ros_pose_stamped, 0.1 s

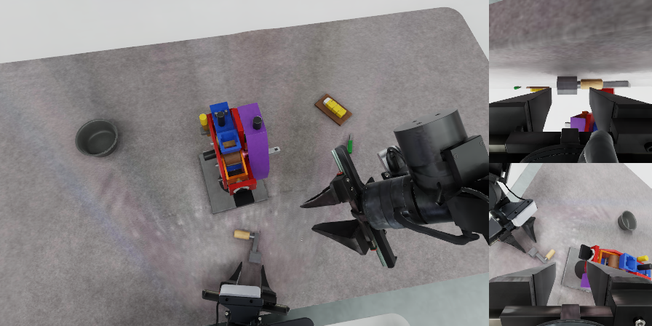R 250 -114 302, 15 68 -72, 83 31 46, 35. L 213 -23 25, 83 -30 -47, 34 94 1, 42. Camera 162 1 748, 38 -6 -92, -16 -99 0
right_pose: {position: {x: 0.2497, y: -0.1137, z: 0.3020}, orientation: {x: -0.470, y: -0.800, z: -0.355, w: 0.117}}
right_gripper: {position: 0.0352}
left_pose: {position: {x: 0.2135, y: -0.0231, z: 0.0254}, orientation: {x: 0.151, y: 0.845, z: -0.085, w: 0.506}}
left_gripper: {position: 0.0420}

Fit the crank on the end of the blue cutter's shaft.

right_pose: {position: {x: 0.2497, y: -0.1137, z: 0.3021}, orientation: {x: -0.470, y: -0.800, z: -0.355, w: 0.117}}
right_gripper: {position: 0.0362}
left_pose: {position: {x: 0.2213, y: -0.0272, z: 0.0227}, orientation: {x: 0.153, y: 0.844, z: -0.087, w: 0.507}}
left_gripper: {position: 0.0430}
